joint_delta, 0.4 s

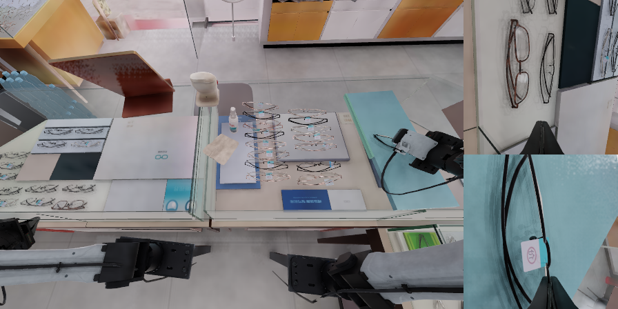R joints -46 108 59 -4 -31 -108, 367 -483 264, 73 -1 -69, 66 -29 70, 2. L joints 96 136 79 -17 39 -14, 59 690 149, 61 29 -74, 74 13 66, 0. Camera 52 0 767, 43 8 -90, 9 -99 -4

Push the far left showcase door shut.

R500504506499499499498 L473506499503535501501
